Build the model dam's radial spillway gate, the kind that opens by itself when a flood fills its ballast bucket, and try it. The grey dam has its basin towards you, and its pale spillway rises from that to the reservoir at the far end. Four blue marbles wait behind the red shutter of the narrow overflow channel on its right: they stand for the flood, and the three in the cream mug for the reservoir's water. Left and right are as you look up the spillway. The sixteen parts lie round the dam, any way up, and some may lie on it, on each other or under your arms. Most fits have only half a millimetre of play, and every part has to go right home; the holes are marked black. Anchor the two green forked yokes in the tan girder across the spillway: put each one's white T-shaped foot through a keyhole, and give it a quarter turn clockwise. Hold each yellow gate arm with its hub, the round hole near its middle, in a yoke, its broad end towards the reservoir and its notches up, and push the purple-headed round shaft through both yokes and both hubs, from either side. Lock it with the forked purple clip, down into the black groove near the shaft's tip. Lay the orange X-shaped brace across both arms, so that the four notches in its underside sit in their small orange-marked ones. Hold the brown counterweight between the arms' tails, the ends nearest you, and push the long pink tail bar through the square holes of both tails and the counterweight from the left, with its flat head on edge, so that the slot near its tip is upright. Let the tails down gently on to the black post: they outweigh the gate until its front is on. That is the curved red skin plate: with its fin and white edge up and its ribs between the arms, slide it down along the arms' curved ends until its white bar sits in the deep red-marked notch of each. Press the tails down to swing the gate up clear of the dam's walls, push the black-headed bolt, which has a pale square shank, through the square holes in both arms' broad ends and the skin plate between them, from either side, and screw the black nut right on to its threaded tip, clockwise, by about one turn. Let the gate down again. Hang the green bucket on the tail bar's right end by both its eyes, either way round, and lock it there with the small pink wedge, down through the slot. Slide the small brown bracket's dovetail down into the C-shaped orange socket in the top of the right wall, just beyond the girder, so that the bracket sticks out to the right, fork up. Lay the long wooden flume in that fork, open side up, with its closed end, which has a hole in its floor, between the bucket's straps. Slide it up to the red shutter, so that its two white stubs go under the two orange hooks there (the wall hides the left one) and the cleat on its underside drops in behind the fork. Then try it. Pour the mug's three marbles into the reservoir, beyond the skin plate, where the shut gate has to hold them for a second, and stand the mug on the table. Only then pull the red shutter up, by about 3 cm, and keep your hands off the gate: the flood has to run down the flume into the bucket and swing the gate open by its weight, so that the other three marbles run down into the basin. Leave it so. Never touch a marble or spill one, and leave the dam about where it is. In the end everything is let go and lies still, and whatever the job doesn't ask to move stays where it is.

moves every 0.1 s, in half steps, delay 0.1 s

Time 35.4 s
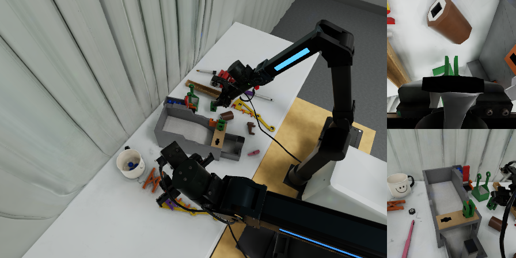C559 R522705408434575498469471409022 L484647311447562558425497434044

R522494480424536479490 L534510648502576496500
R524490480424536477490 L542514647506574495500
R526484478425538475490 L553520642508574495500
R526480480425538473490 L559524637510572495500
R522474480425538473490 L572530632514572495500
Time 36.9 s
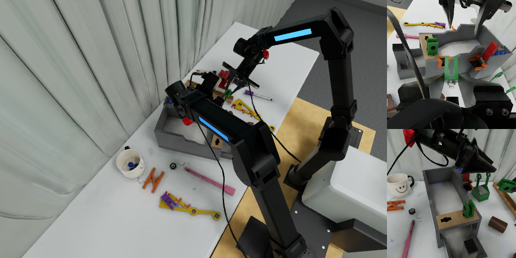C559 R534677402440545434421482559022 L523666391561540568426501567044

R510472497462514479490 L506504499
R506488495477508486490 L506506499497502494500
R504496496487504491490 L506504497497502494500
R504500496491500495490 L506506497497502494500
R504500496493500495490 L506506497
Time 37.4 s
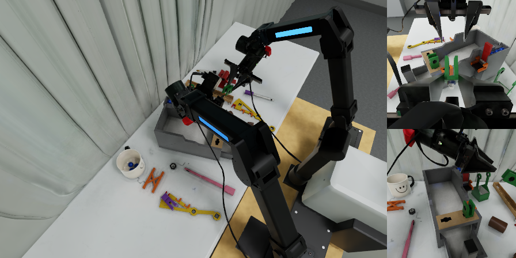C559 R535672402439539431425501567022 L524665391561540568426501567044

R504500496494500497490 L506506499
R504500496494500497490 L506506499
R504500496494500497490 L504506498
R504500496496500496490 L504506498
R504500498496500496490 L506506497
R504500498496500496490 L506506499
R504500496496500496490 L506506499
R504500496496500496490 L506508497
R504500496496500496490 L506508497
R504502496496500496490 L506508497
R504502496496500496490 L506508497
R504500498496500496490 L506508497
R504500496496500496490 L506508497
R504500496494500497490 L506508497
R504502498496500496490 L506508497
R504500496496500496490 L506508497
R504500498496502496490 L506508497
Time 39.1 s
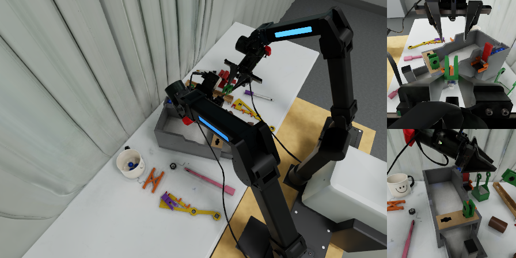C559 R535672402439538431425501566022 L524665391562540568426501567044

R504502498494502497490 L504506500
R504500496494500497490
R504498496494500497490
R504498496495500494490
R502500496496500496490
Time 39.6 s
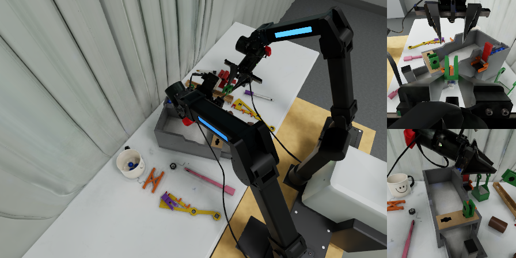C559 R535672402439538431425501567022 L524666391563540567426503567044

R504500496496500496490
R504500496496500496490
R504500496496500496490 L507504505
R504500496496500496490 L511508513502500502500
R504500496496500496490 L520514522504500502500
R502500496 L522518524
R502500498 L518516522502498502500
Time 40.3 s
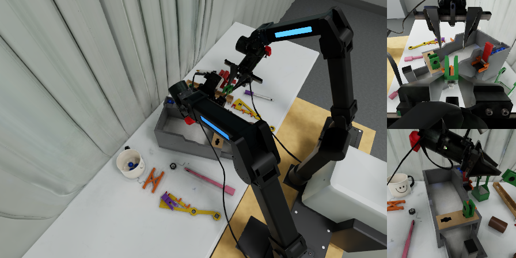C559 R535672402439538430425502567022 L527667393563538567427501568044

L507512513
L505512512
L505512512
L507514513500496502500
L509514511
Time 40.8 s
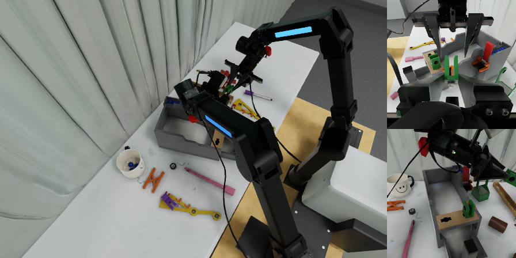C559 R535672401439538430425503567022 L530669397563537568427500568044

L505510510
L503506510
L503508510
L503508508
L500508504
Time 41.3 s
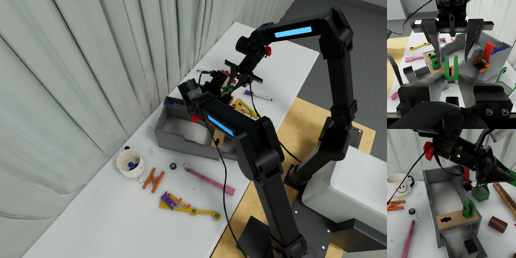C559 R535672401439538430425504567022 L532670398563537569427499568044

L496506502498498502460
L496506500498498502460
L496506500498498500471
L494506503498498502478
L496504502498498502478
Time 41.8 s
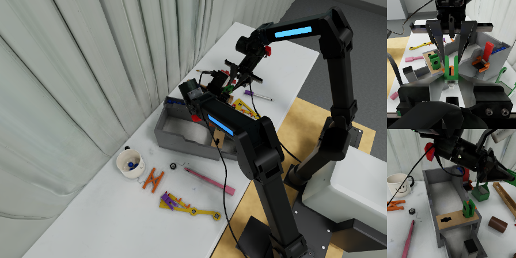C559 R535672402439538430426504567022 L532670399563537568427500568023

L496504502498498502478
L496504502
L494506501
L494506501
L496504502
L496504502
L496506502
L494506503
L494504503
L496506502
L496506502
L494504501
L494504501
L496506502
L496506502
L494504503
L494506501
L496504502
L496504502
L496504502
L494506501
L494506501
L496504502
L496504502
L496506502
L494506503
L494504501
L496504502
R500500500500500500514 L494506501494494505490
R500500500500500500510 L492508501487490507490
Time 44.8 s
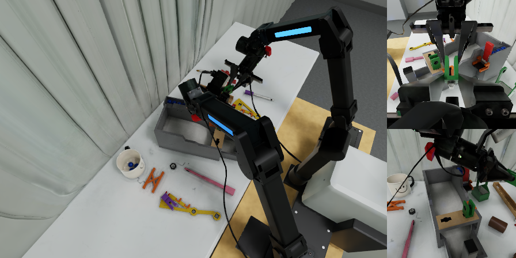C559 R535672402439538430426504567023 L532671399563537568427501568023

R500500500500500500507 L485512493471482513490
L487504485461478514490
R500500504 L481500468451472518490
R501500506 L480500454446470521490
R509494515 L480496436442472523490
